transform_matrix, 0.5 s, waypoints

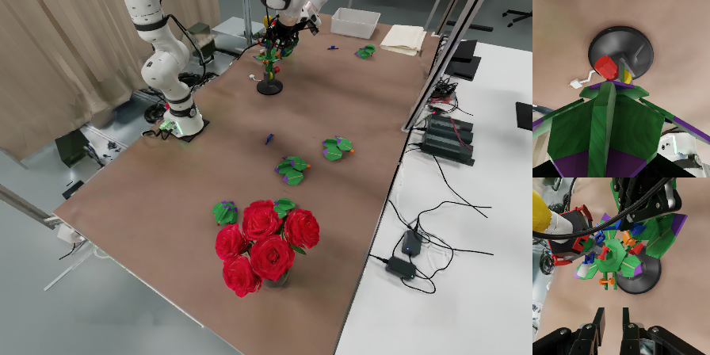R 278 -105 301, -44 24 -87, 89 22 -39, 23. L 240 33 246, -49 -41 -77, 64 -77 0, 9. Camera 859 -1159 866, -32 51 -80, 86 50 -3
right matrix: -0.094 0.895 -0.437 0.278 0.945 0.218 0.243 -0.105 0.312 -0.390 -0.866 0.301; gripper: 0.023
left matrix: 0.591 0.639 -0.493 0.240 0.492 -0.769 -0.407 0.033 -0.639 -0.002 -0.769 0.246; gripper: 0.009

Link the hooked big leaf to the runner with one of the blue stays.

right matrix: -0.089 0.893 -0.441 0.278 0.945 0.216 0.247 -0.106 0.316 -0.394 -0.863 0.301
left matrix: 0.599 0.647 -0.472 0.238 0.516 -0.762 -0.390 0.030 -0.613 -0.010 -0.790 0.247; gripper: 0.000
